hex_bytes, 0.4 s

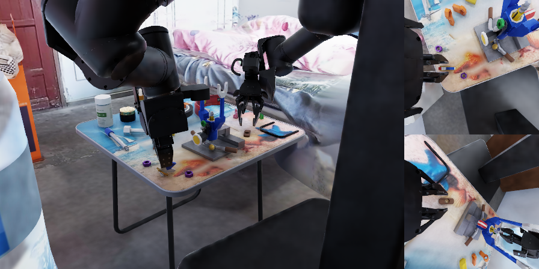R 146 425 1070, -14 74 -65, -98 0 21, 33. L -94 415 794, 9 99 5, 35 1 -94, 24. Camera 461, 0 40 92, 100 0 0

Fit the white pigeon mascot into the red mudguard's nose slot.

8027FA857800800800AE1803800850800800800C4D
